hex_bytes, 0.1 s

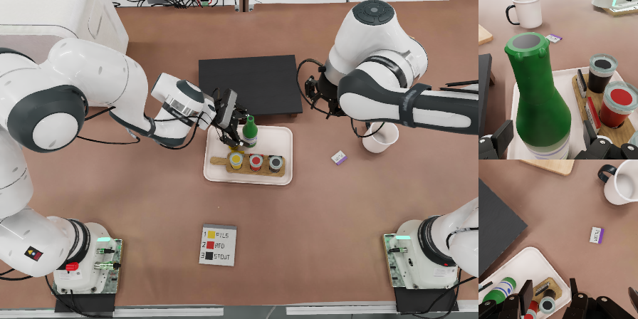R 222 779 443, 0 100 0, 78 0 -63, 48. L 24 969 458, 76 62 -19, -24 0 -97, 82. Camera 1037, -1 94 35, 100 2 0

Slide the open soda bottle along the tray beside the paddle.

7FF7FA80380080080073C8008008008008008001D2
